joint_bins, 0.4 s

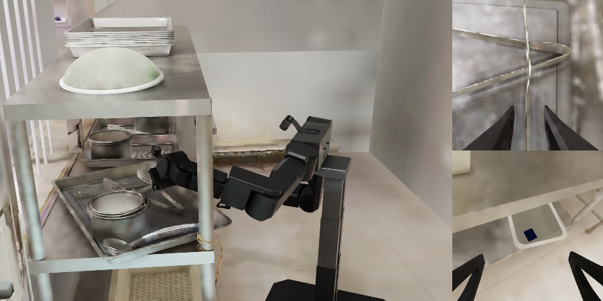R joints -5 10 0 -85 -1 1 34, 601 -280 -389, 83 -9 -55, 0 -99 15, 100. L joints 101 -86 -83 73 102 -44 -73, 517 530 41, 56 -35 -75, -55 -84 -1, 33. Torso joints 120. Base. Camera -246 1908 740, 33 -88 -34, -94 -35 0

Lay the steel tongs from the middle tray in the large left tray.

128 128 128 128 128 128 128 253 132 128 129 127 135 130 110 88 128 128 128 128
